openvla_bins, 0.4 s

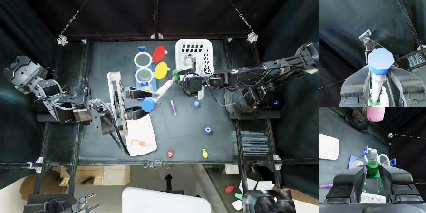R 65 -110 739, -81 -9 57, -12 -94 -32, 20. L -7 -16 468, 99 -10 12, 6 95 30, 12. Camera 1021, 0 -29 -96

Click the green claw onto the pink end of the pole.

127 129 123 125 126 131 0 128 128 128 128 128 128 0
